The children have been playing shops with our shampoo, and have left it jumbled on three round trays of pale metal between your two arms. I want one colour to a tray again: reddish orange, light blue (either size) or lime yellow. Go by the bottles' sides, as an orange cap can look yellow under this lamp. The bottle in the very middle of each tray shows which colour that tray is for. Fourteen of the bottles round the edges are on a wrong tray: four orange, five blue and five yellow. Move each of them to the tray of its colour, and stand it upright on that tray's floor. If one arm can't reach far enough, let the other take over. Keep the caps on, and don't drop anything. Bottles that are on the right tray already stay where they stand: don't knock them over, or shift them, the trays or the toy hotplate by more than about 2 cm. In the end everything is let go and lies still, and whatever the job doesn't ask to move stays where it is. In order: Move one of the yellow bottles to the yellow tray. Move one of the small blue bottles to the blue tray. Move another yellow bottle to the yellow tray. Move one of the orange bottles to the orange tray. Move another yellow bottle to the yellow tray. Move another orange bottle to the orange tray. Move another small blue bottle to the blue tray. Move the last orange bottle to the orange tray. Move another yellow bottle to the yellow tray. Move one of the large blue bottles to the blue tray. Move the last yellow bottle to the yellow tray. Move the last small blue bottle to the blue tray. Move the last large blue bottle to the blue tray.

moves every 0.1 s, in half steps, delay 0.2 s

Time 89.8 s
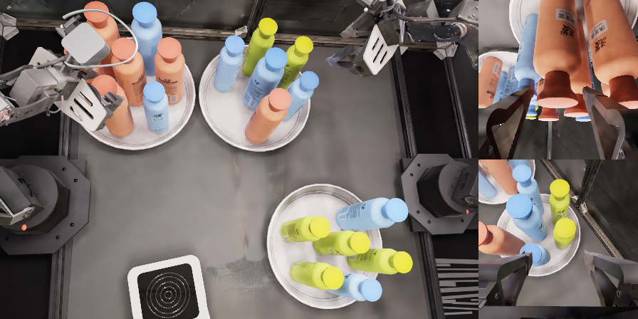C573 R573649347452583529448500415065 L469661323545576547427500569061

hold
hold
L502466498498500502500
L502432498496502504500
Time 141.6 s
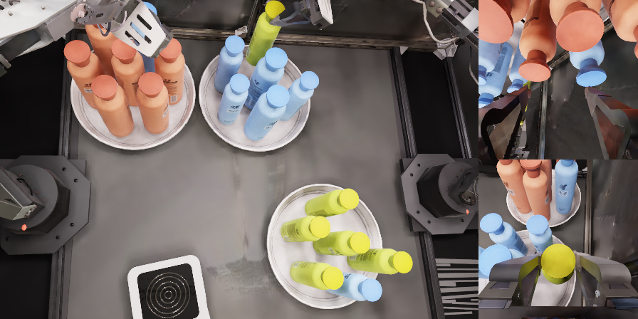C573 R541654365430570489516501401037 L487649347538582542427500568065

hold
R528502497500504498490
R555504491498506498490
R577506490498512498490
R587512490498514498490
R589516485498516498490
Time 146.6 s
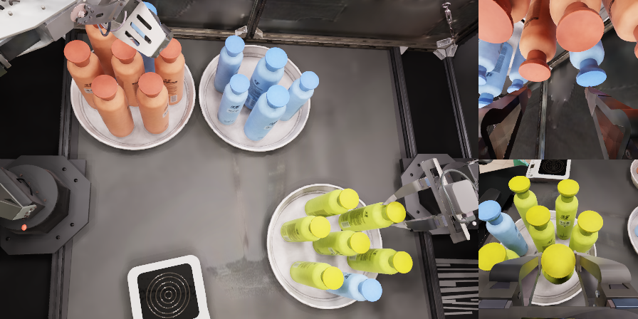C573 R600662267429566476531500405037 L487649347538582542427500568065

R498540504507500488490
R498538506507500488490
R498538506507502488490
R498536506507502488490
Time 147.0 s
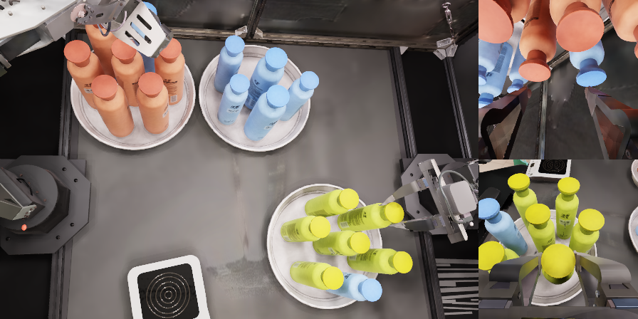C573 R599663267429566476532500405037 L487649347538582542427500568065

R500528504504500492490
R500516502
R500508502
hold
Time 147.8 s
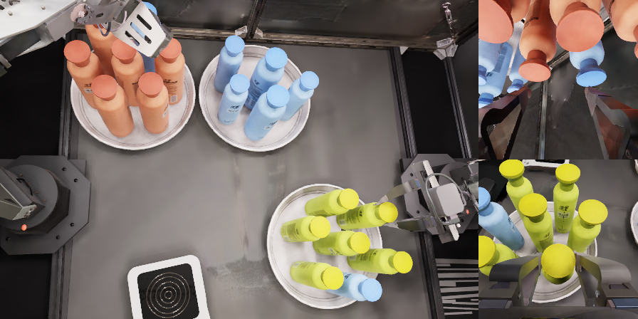C573 R599668268432570478531501405037 L487649347538582542427500568065

R500508500
R502508500500500498529
R502508500500502498529
R504508500500500498525
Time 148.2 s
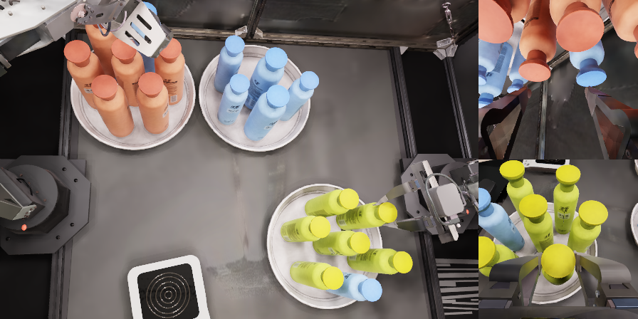C573 R599668268431569478531501405039 L487649347538582542427500568065

R502506500502500498507
R502504500
R502504500
R502504498
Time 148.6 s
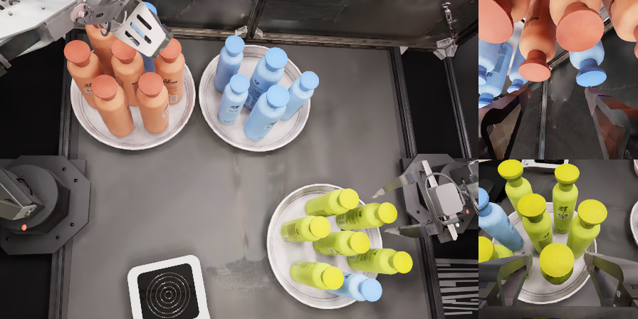C573 R599668268431569479530501405065 L487649347538582542427500568065

R502464496500498496500
R504428496500498494500
R493418474502490492500
R488434453505482490500
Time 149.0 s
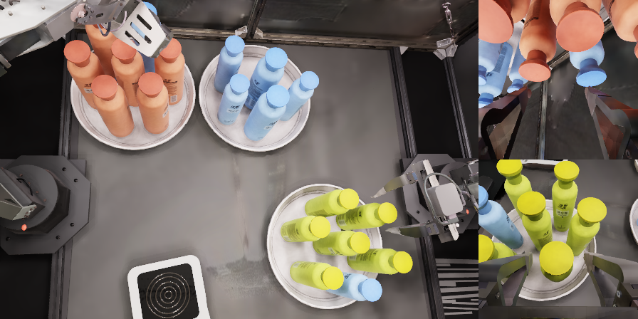C573 R600666268433572479531501405065 L487649347538582542427500568065

R485458431505476488500
R482470421505474486500
R480478417507474484500
R480478417507476484500
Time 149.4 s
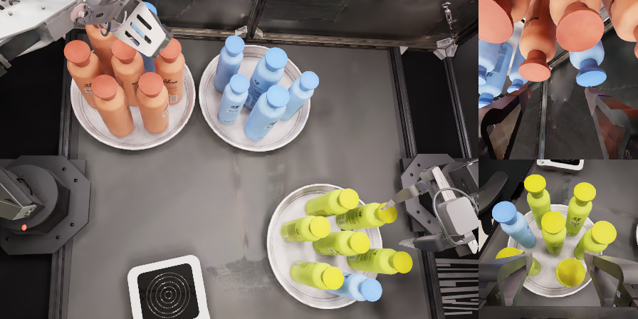C573 R598658260442577474541501409065 L487649347538582542427500568065

R480478421509478486500
R482476425507480490500
R487478449504486494500
R488482457502490496500
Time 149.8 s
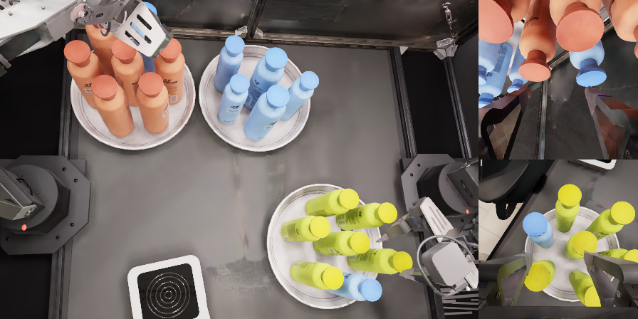C573 R595657246455585472554500416065 L487649347538582542427500568065

R488484459502492498500
R490484463502492498500
R492492470500494500500
R489498479500496500500
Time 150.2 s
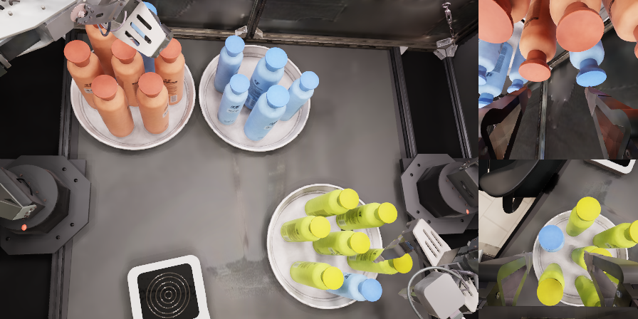C573 R594657238461588472559500420065 L487649347538582542427500568065

R489498483
R493492488
R493488490
R494494492
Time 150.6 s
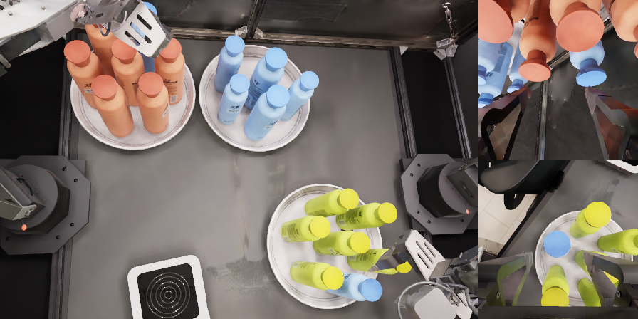C573 R592659235464589473561500421065 L487649347538582542427500568065

R492496494
R494500494
R496504496
hold
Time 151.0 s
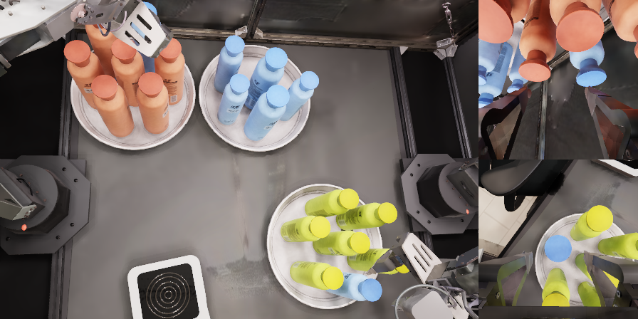C573 R591660234463589472561501421065 L487649347538582542427500568065

R500496500
R502492498
R502492500
R502492500
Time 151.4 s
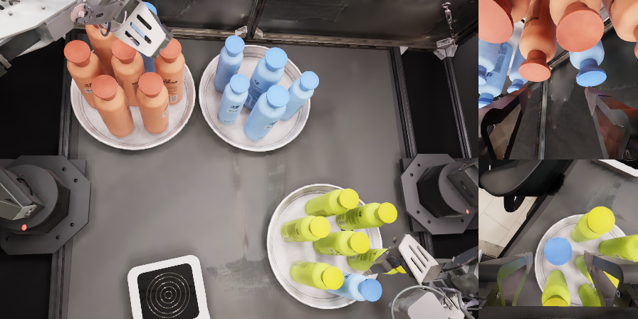C573 R591661233463588472561501421065 L487649347538582542427500568065

R502492500
R502492500
R502494500
R502494500
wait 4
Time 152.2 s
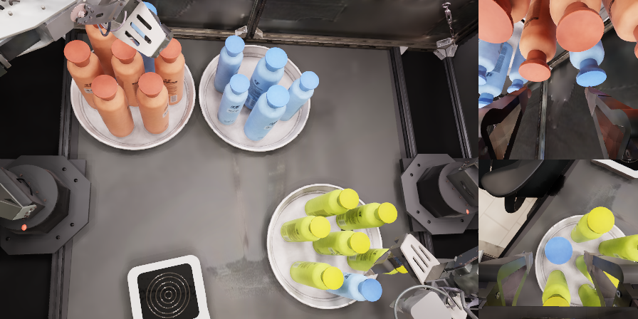C573 R591660233462588471561501421065 L487649347538582542427500568065

hold
R494524494
R489548489
R487550489
R490544492
R494526496500500498460
R498516498500500498460
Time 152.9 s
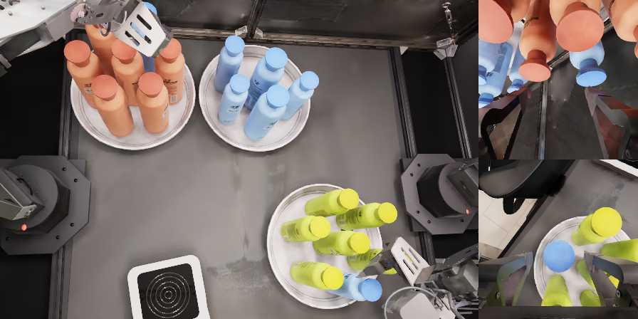C573 R589666232461587471561501421065 L487649347538582542427500568065

R498508500500500498460
R498508502502500498463
R500506500502500498463
R498508502500500498463
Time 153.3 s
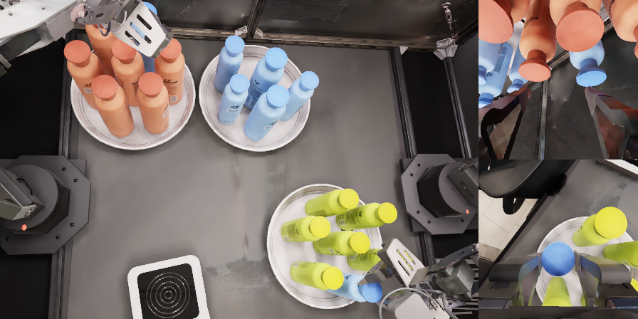C573 R589668232461587470561500421038 L487649347538582542427500568065

R500490502
R500468502
R500434500
R494398498
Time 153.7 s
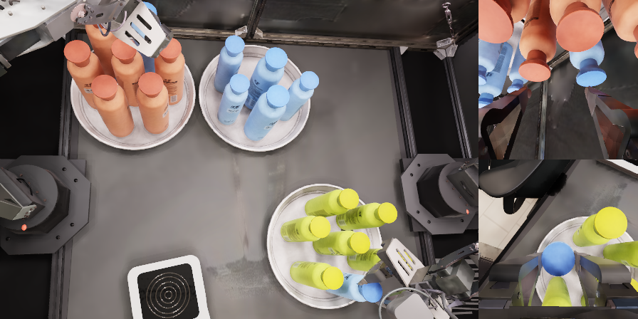C573 R590668232463588471562500421038 L487649347538582542427500568065

R492414496
R494442498496502506490
R496468498
R494474498498502506490
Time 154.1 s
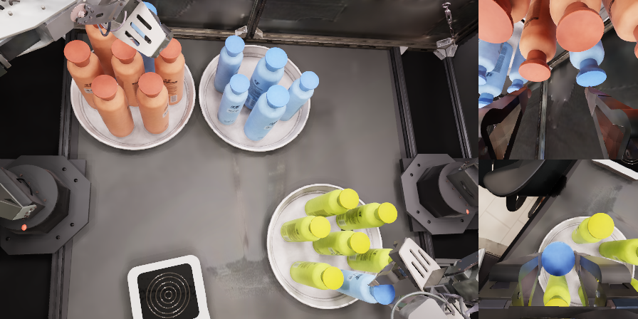C573 R590658232465589472562500422038 L487649347538582542427500568065

R494474496496500506490
R494476496496500506490
R496480498
R498488498
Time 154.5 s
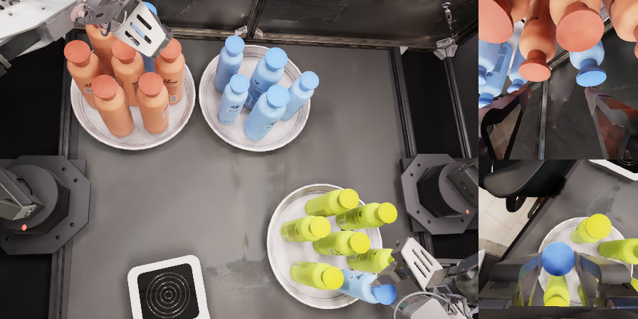C573 R590657232464589472562500421038 L487649347538582542427500568065

R498494498
hold
hold
hold
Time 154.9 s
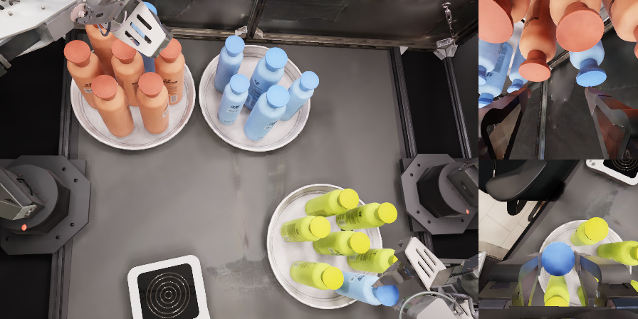C573 R589655232463588471562500421038 L487649347538582542427500568065

R523500483502492500490
R544498468500484500490
R566502459500476498490
R578506464502474498490
R583512478504476496490
R587514488504476496490
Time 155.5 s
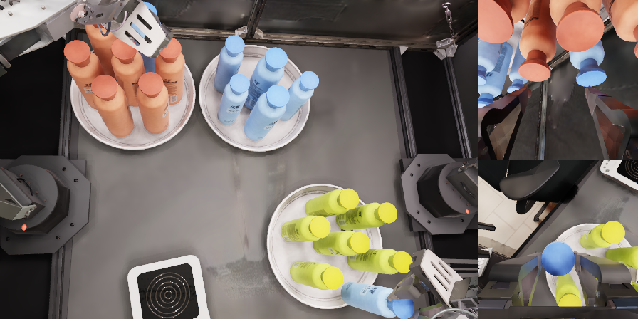C573 R596653226464587466569500427038 L487649347538582542427500568065

R586516506504478496490
R585516518504480496490
R578516536504484498490
R574518548504488496490
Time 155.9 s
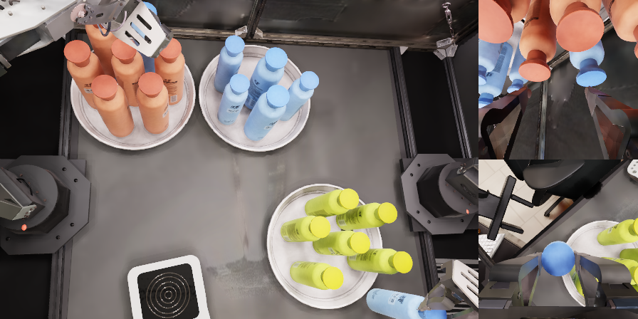C573 R609652223469587462578500437038 L487649347538582542427500568065

R563518563504494496490
R552522571506500496490
R538522578506506496490
R526522583506512496490
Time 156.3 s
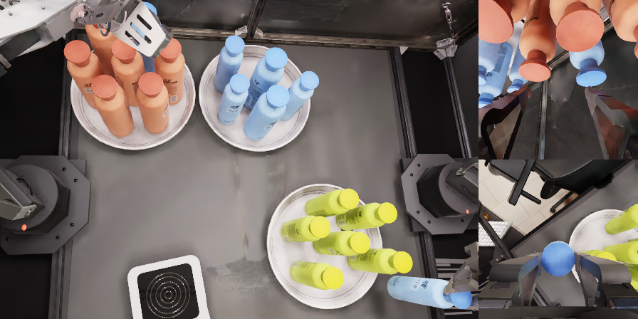C573 R623651231471586458582500443038 L487649347538582542427500568065

R511524589508522494490
R501522590506530494490
R491522590506536494490
R485522589506540494490
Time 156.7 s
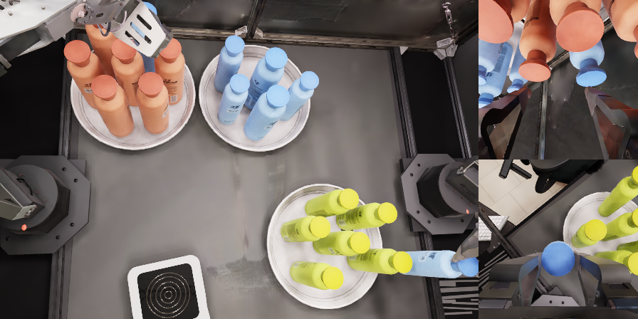C573 R627651245468586460578500437038 L487649347538582542427500568065

R482524587506544492490
R482524585507546490490
R480524583507548490490
R478524579507548490490
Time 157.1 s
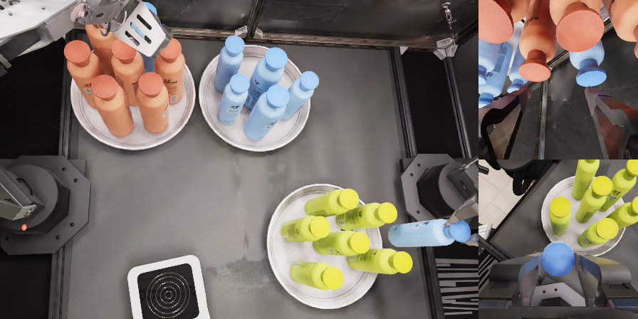C573 R624651260459586469560500420038 L487649347538582542427500568065

R476522577504548492490
R476522577504548492490
R472522579503548490490
R470522579503548490490
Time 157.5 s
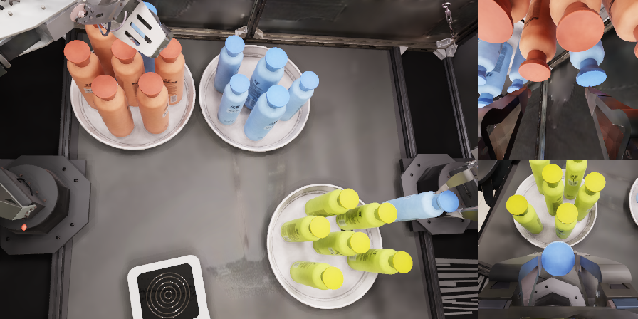C573 R621651272453586480539500408038 L487649347538582542427500568065

R466520578501546490490
R462516578500542492490
R460514578500538494490
R458512578498536494490
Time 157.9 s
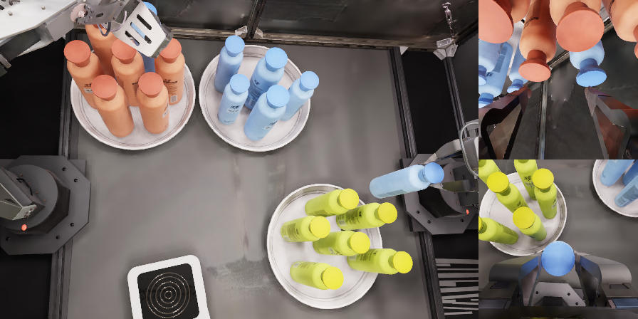C573 R615652287450587497507500400038 L487649347538582542427500568065

R458512578498534494490
R458512578498532494490
R458512580498528494490
R458512578498526494490
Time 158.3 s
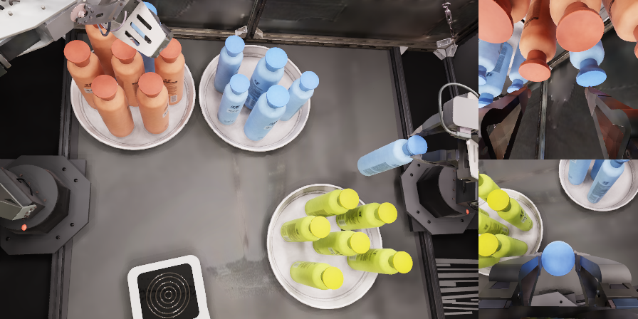C573 R610652299451587506487500401038 L487649347538582542427500568065

R460512580498524496490
R460512578498522496490
R460510580498520496490
R460510580498518496490
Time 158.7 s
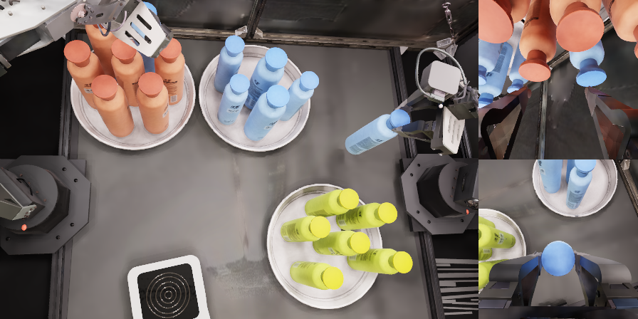C573 R602653314453587515470500404038 L487649347538582542427500568065

R458510578498516498490
R458510578498514498490
R458512578498512498490
R458512578498512496490
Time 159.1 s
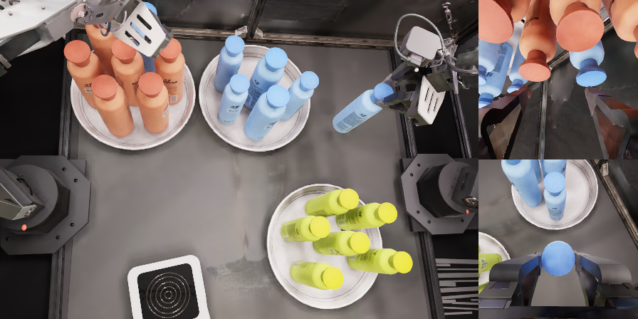C573 R595653327455587519461500408038 L487649347538582542427500568065

R456510576498512498490
R456512574498510498490
R452510572498508498490
R448510569498506498490
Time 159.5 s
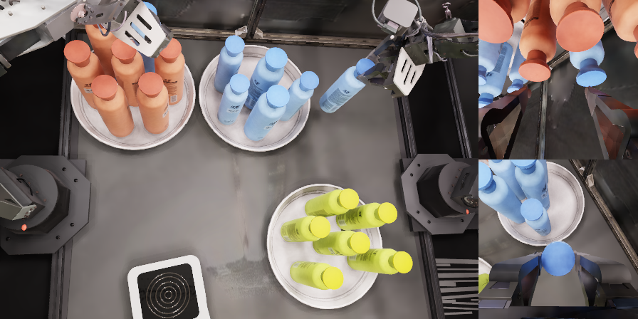C573 R587653339457588522455500411038 L487649347538582542427500568065

R441508563
R437510557
R432510543498496498490
R428508534498494498490
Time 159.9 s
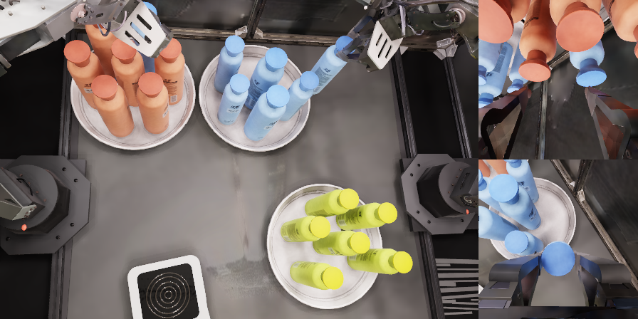C573 R577653351458588523452500412038 L487649347538582542427500568065

R433514523500494498490
R439522509500492498490
R460540500498494498490
R480546501
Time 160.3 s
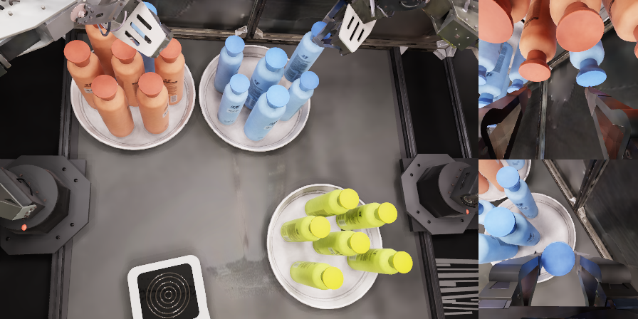C573 R565654357457588522454500411038 L487649347538582542427500568065

R492546502
R500540500
R504538496
R506536494
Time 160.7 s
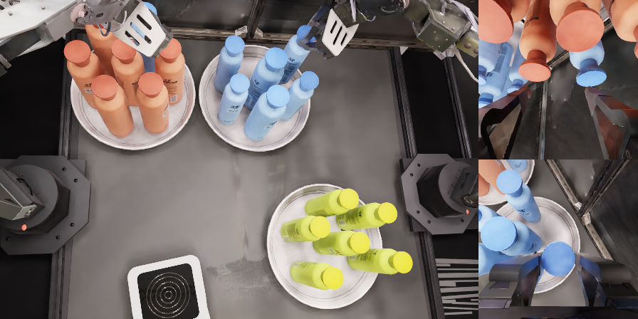C573 R560659357456587522455500411038 L487649347538582542427500568065

R504536496
R506536496
R506534496
R506534496
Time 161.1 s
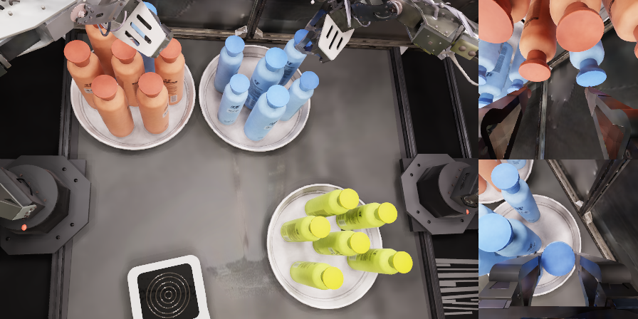C573 R560663357456587522455500411038 L487649347538582542427500568065

R506532496
R506526496
R506520496
R506518496
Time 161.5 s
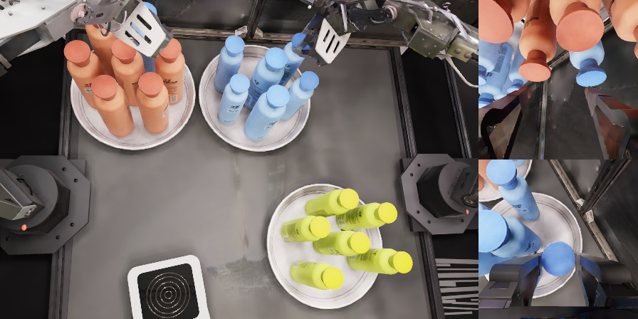C573 R560666357456587522455500411038 L487649347538582542427500568065

R506518496
R506516496
R506516496
R506512496
R504510498
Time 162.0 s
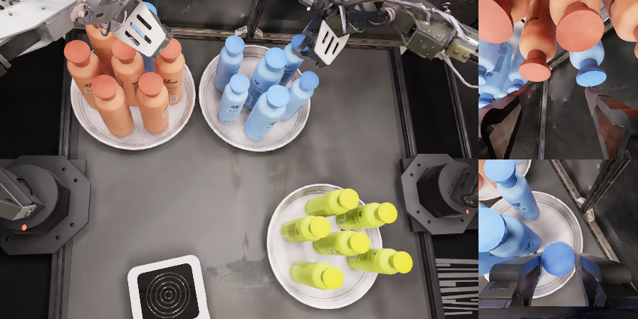C573 R560667357457588522455500410038 L487649347538582542427500568065

R504506498
R504506498
R504504498
R504504498
R504504498
R504506500
R504504498
R504504500500500498529
R504506500500500498529
R502504500500500498525
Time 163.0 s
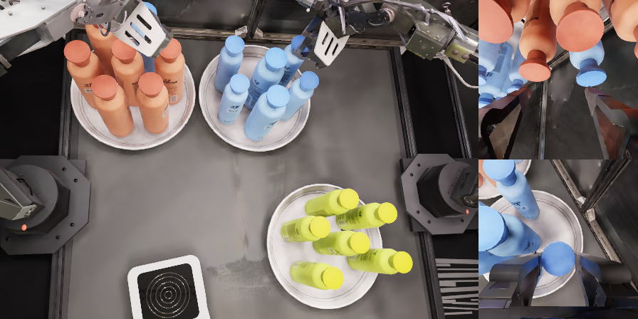C573 R560668357457588521456500410039 L487649347538582542427500568065

R500500500500500500507
hold
hold
hold
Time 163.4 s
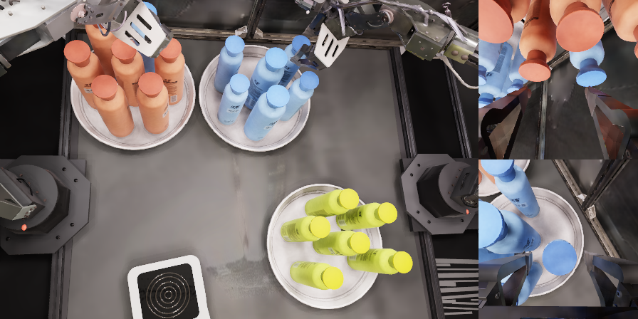C573 R561669357458588521456500410065 L487649347538582542427500568065

R506470498502502502500 L485498511506502492500
R514442493502504504500 L471496525515508485500
R518428491502504504500 L465496526517508483500
R525416483505506510500 L463496526519508479500
R531420474507510512500 L467498522519512477500
R525440475507508512500 L475498517513508483500
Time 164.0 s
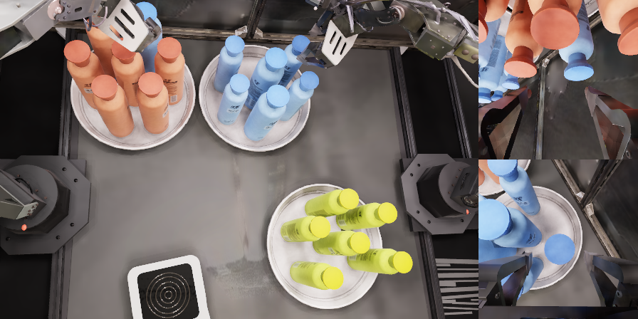C573 R563665356459589521455500411065 L484648350545577546430499571065

R524456471506504508500 L479504517509506482500
R524464469506504508500 L485506515511508483500
R521470473504504506500 L483508515507504486500
R517472477504502506500 L491510512505502488500
